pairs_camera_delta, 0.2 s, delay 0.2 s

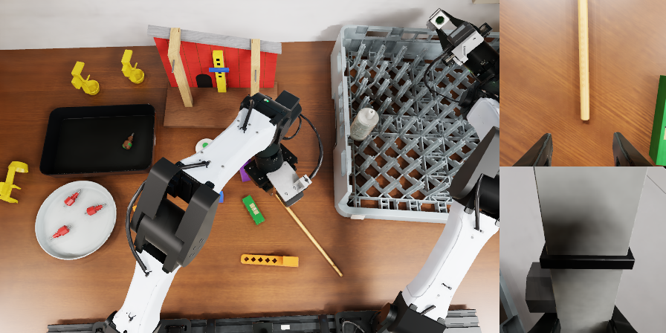R 422 -324 743, -60 -78 18, 56 -57 -60, 24. L 61 45 782, 21 59 78, -81 55 -20, 40. Camera 792, 0 -36 -93

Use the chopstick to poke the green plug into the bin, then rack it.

R: position x=+0 y=+0 z=+0 grip=-13 | L: position x=+0 y=+18 z=+16 rotation rx=-0.3 ry=-0.7 rz=-0.7 grip=+1
